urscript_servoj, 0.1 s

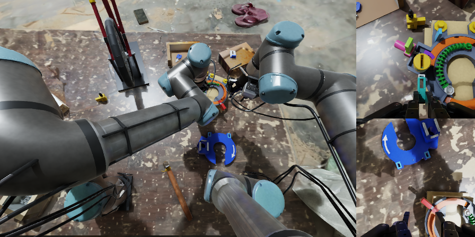R joints 77 -104 120 -106 -90 11, 398 -262 218, 1 0 -100, 41 91 0, 43. L joints 36 -71 104 -135 -83 -209, 497 -98 126, 21 -10 -97, -41 -91 0, 14. Camera 82 12 780, 36 -3 -93, -1 -100 2
servoj([1.3447, -1.8123, 2.0866, -1.8536, -1.5751, 0.1969]) # right
rq_move(131) # right
servoj([0.6305, -1.2425, 1.8223, -2.3597, -1.4553, -3.6475]) # left
rq_move(215) # left

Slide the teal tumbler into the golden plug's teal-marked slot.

rq_move(130) # right
servoj([0.6379, -1.2299, 1.8012, -2.3459, -1.4625, -3.6475]) # left
rq_move(255) # left
